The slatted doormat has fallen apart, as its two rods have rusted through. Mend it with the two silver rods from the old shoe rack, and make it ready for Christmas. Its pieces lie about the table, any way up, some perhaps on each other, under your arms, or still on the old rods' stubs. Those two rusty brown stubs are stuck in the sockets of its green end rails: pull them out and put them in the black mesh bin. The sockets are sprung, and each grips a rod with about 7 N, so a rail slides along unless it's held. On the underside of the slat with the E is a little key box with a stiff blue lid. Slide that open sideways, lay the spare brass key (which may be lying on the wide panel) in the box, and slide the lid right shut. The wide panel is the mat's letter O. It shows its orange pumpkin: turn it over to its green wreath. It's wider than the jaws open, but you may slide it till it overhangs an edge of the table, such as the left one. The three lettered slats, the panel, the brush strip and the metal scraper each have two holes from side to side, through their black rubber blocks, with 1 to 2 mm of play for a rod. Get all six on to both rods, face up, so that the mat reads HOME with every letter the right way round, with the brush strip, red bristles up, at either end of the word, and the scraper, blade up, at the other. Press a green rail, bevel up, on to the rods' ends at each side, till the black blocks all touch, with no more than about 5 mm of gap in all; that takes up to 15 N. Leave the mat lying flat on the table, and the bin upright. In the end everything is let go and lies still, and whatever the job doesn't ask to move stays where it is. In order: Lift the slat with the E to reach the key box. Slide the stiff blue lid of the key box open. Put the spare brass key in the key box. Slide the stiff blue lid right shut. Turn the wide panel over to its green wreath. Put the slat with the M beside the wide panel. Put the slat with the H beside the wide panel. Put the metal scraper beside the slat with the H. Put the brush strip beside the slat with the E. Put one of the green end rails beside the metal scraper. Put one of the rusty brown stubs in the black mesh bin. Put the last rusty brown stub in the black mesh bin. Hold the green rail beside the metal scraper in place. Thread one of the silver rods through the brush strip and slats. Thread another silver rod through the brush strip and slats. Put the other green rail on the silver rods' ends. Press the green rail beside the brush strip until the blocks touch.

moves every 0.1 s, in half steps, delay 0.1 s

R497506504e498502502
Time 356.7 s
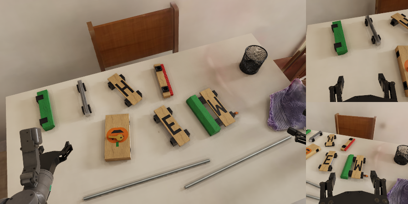C558 R593637320434526571574504567073e607639201 L424673318486558580598499518072e437662192

R492524513493504503500e493508505
R481550525489508504500e486518508
R466572533485510506500e478526512
R449588538481510507500e472534520
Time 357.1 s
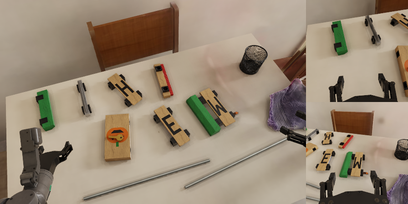C558 R591645324438529572577509563073e605642203 L424673318486558580598499518072e437662192

R430600543479510506500e467540525
R411606544477508504500e462542530
R391604542478506500500e459544536
R375594539480502497500e455544539
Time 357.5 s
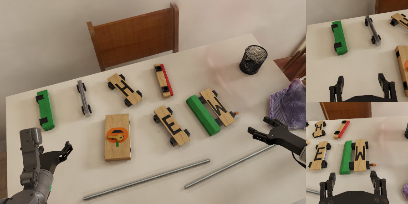C558 R577668333444541571582520554073e598649208 L424673318486558580598499518072e437662192

R361580531483498495500e452542542
R355562528486498489500e450538542
R354542524490496486500e450534544
R359520518496494485500e450530542
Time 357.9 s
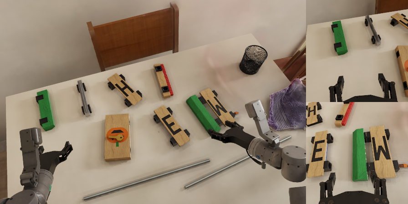C558 R552686339449555566585519549073e589657216 L424673318486558580598499518072e437662192

R370502514503494484500e452524541
R382488512505494485500e457520537
R401480509507494485500e463516536
R419474508508494487500e471512529
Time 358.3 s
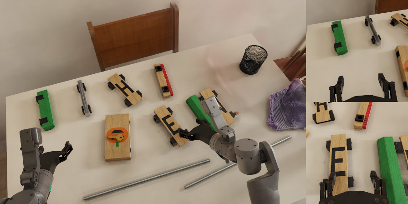C558 R528687342455562565585507552073e580662223 L424673318486558580598499518072e437662192

R442476504508496491500e478508521
R465482502505498497500e486504512
R486490500e493502505
R496496501
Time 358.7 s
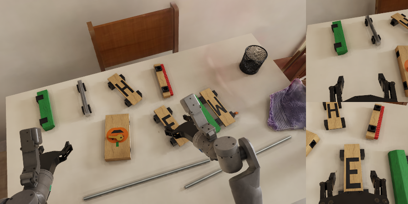C558 R518684343457562566584501554073e576663227 L424673318486558580598499518072e437662192

hold
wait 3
R497510506
R494518511
R492524511
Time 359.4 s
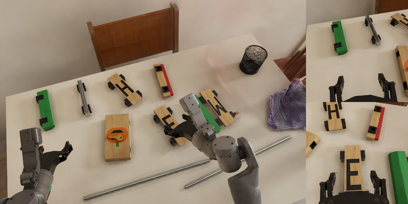C558 R517685344457561566584501554073e575663228 L424673318486558580598499518072e437662192

R492520511e512500514
R494518509e518500515
R498518510
R497516508
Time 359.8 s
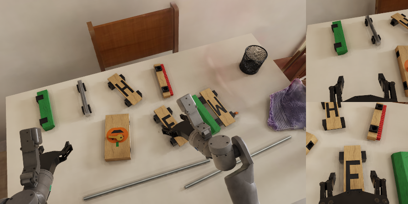C558 R516689346457561567584501554073e576664230 L424673318486558580598499518072e437662192

R497514508
R495512505
R495512505e516500513
R495512505e520498514
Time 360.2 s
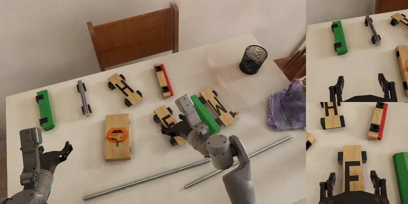C558 R515691347457561566584501553073e576664231 L424673318486558580598499518072e437662192

R499510506
R497508504
R499506504
R499508504
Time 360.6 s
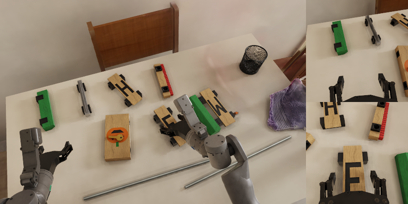C558 R515693348457561566584500554073e578664233 L424673318486558580598499518072e437662192

R499508504e514498511
R497508504e516498511
R499508504
R497508504
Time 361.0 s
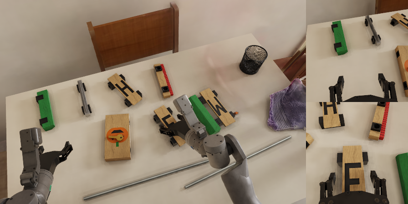C558 R514694349457561566584501554073e580664234 L424673318486558580598499518072e437662192

R499510504
R499510504
R497510504
R497506504e512498510
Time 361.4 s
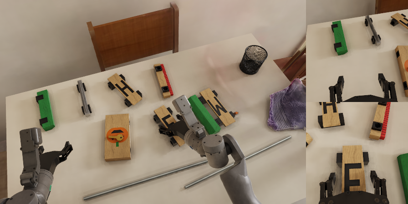C558 R514696349457561566584500554073e580664235 L424673318486558580598499518072e437662192

Re512498510
hold
hold
hold
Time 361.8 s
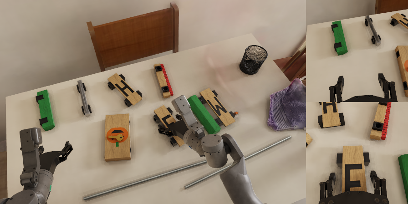C558 R513696350457561566584501554073e581664236 L424673318486558580598499518072e437662192

R502500500500500500460
R502500500500500500460
R500500500500500500460
R500500500500500500460
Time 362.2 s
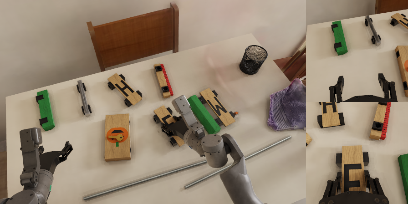C558 R513696350457561566584500554046e581664236 L424673318486558580598499518072e437662192

R500500500500500500460
R500500500500500500460
hold
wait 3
R500474500 L520484499498514498460
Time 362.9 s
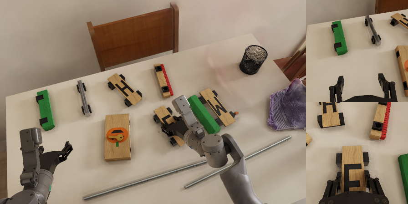C558 R513696350457561566584501554046e581664236 L424673318486558580598499518072e436662192

R500450500 L541470499496526497460
R496430499515498496490 L545454498496532497460
R493426495526496492490 L551450497496536497473e420462515
R490456488519494493490 L535460500498526500485e425460511
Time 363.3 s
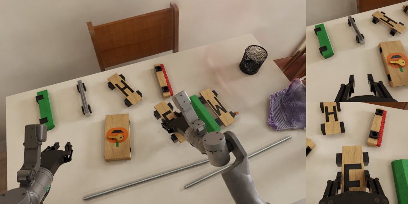C558 R514687350459559570584495554046e582663236 L433668317504561579600495498024e429659193

R492480490515496494490 L518474501498518502495
R497490491515496494490 L520480499498516500500
R494490489515496496490 L520482499498514500500
R495490491513498494490 L522482500498514500500e454464506
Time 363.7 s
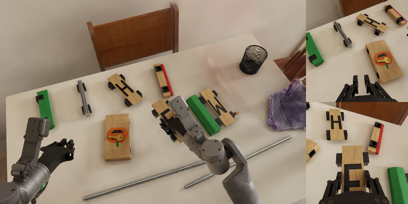C558 R512682348459552574582486555046e585663234 L438662317515562577599494486014e419654196

R495494493507498497490 L512488500500510500500e453462500
R495492495509498497490 L504492501500508502500
R495488495513496496490 L519488497496514497500
R493488491515496494490 L523482498498516500500e459458511
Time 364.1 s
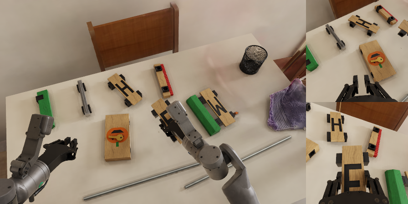C558 R511681347459547578581478555046e587662232 L443659317523562575597493476014e411647197

R497488491515498494490 L520480499498514500500e454452510
R494490489513496496490 L516484499498514502500
R493490491513496494490 L516482501498514500500
R495490493515496494490 L520482501498514500500
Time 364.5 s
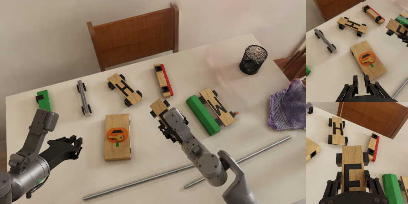C558 R511679345459540582578469554046e590661230 L448656316532563570593491465014e404639199

R493488493515496496490 L520482501498514500500e465452514
R495494491513498494490 L520482499498516498500e461442512
R495492491513498494490 L512484500498514502500
R495492491513496494490 L520482499498514500500
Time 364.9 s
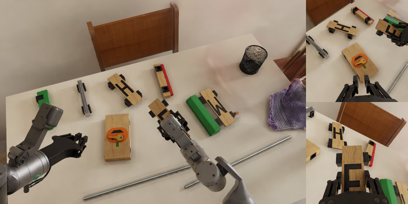C558 R509676344459533585576461552046e593660229 L452652316541564565589489455014e399632202

R495492491515496494490 L522480500498514500500e481462517
R495494491515498494490 L520482499498514498500e479456517
R495494491513498494490 L516482501498514500500
R493492491513496494490 L518482501498514500500
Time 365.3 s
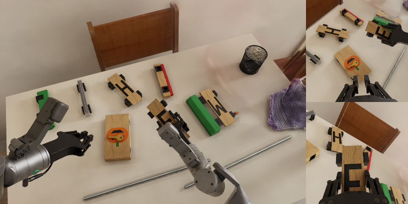C558 R509675343458525587573452549046e595659229 L457648315549564559583487446014e396626206

R495492491513496494490 L522480502500516498500e488470522
R495494491513496494490 L522480500498516498500e486466520
R495492493513496494490 L516482499498514500500
R495492493513498494490 L520482499498514500500
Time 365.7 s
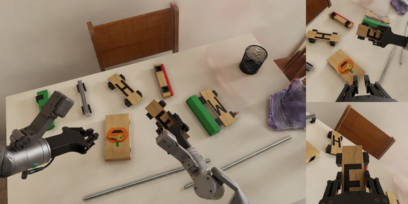C558 R508673341457518588570445545046e597658229 L462644315556564553576485437014e394621211

R495492493515498496490 L522482500498514500500
R493492491515496496490 L522480502498514498500e494470525
R495494491513496494490 L522480502498516498500e492464525
R495492491513498494490 L518482501498516500500
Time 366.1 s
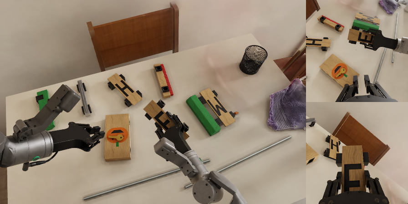C558 R507671340455510589567438540046e598657229 L467641314562564545568483429014e393617216

R495492491513498494490 L520482501498514500500
R493492491513496494490 L522480500498514500500
R495492493515496494490 L522480500498514498500
R495490493515496494490 L522480500498514498500e498468524
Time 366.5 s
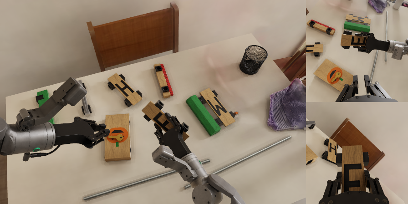C558 R506669338454504589564432536046e600657230 L471637314567564538561482423014e393614221

R495490493515498494490 L522482500498516500500e498464524
R493490493515498494490 L518482499498516500500
R493492493513496494490 L520482501498514498500
R495490493513496494490 L522482502498514498500
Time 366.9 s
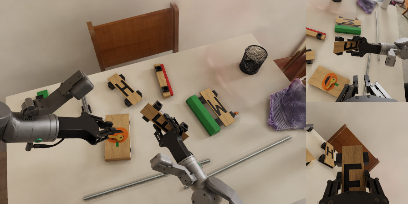C558 R505668337453496588561426529046e600656231 L476634313572564528552479417014e394609226

R495488493515498494490 L522480500500514498500
R493488493515498496490 L522480500500514500500e505470527
R493490493515496496490 L522482500498516500500e507466530
R495490493515496494490 L522482500498516500500
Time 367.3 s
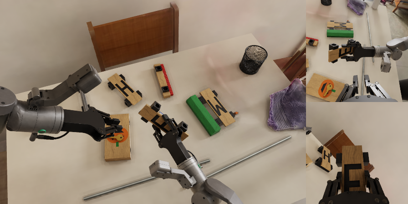C558 R504665335450488586557421522046e601656232 L481629313575563519541477412014e395605232

R495490493515496493490 L522482502498514500500
R493488493517496493490 L522480500498514498500
R493488493517496495490 L522482502498514498500
R493488493517496495490 L520482501498516498500
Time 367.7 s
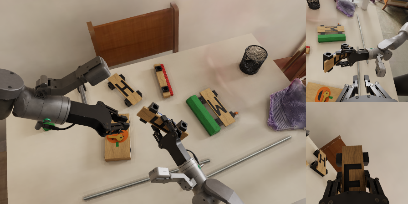C558 R503663333447480582553416513046e602656234 L486626313578562509530475408014e398601238

R495492495511498496490 L514488500498510500500e507470515
R493488491517496493490 L504496503e500472502
R489478484530494489490
R493488491520496491490
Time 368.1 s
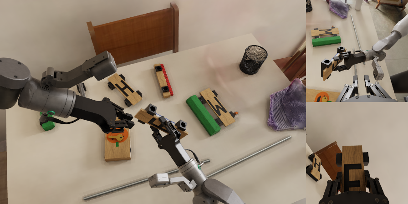C558 R501661331444472578548412503046e603656237 L488624312579562504525474407014e399597242

R492488490521496494490
R489480484532494489490
R493488493520496491490
R493486493519496493490 Le497484495
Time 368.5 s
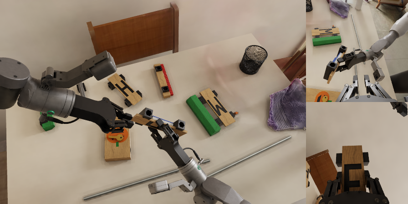C558 R500658329439463570542410489046e604655240 L488624313578562504525474407014e399596241

R489480484530494489490 Le497480495
R493488491520496491490
R493486493519496493490
R489478484530494489490
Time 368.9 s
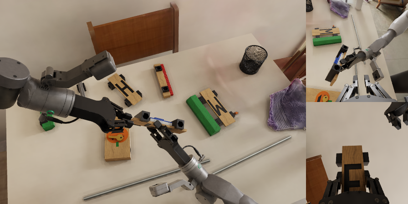C558 R498655326434456561537410476046e604655244 L488624313578562504525475407014e399594241

R493486491521496494490
R493486493521496494490
R489482484530494489490
R495486493521498494490
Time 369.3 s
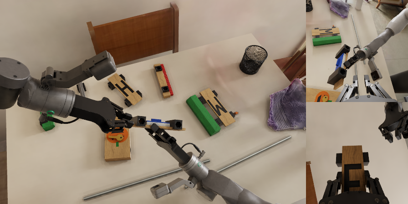C558 R496652323429450549533414461046e605654248 L488624313578562504525474407014e399594241

R493486493521496494490 Le499486496
R489480484530494489490 Le499484496
R495484493520498491490
R493486491520496491490
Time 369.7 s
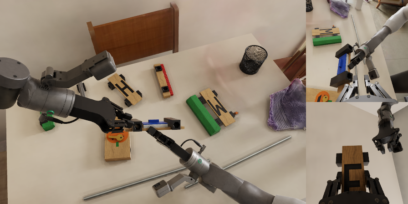C558 R495649321424447538529420447046e605653252 L488624313578562504525474407014e399592241

R489480482530494489490
R493482491521496494490
R493484491521496494490
R489482484530494491490
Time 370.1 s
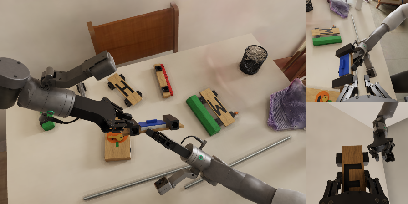C558 R493646318420447527526428436046e607652256 L488624313578562504525474407014e399592241

R493484493521496494490
R495486493519496493490
R492484486524496492490
R494482489523496494490
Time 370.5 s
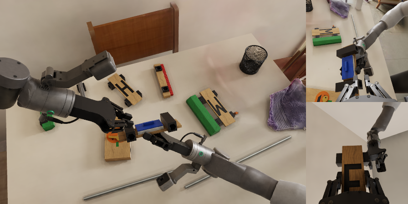C558 R492644316416449515524438425046e608650259 L488624313578562504525474407014e399592241

R492482488521496494490
R492484490521496494490 Le499488496
R493484491519496495490 Le499486496
R495486491517496495490
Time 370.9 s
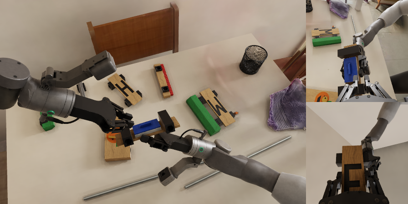C558 R490642313413452505523449417046e608648263 L488624313579562504525474407014e399591241

R495486491515496494490
R495486491515498496490
R493488491513498496490
R495488493511498498490
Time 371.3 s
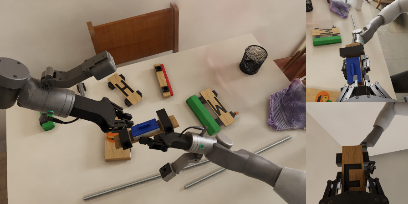C558 R489640312411455498523457413046e609646265 L488624313578562504525474407014e399590240

R495488493513498498490
R495490493513498496490
R497490495506498499490
R497490495506498499490
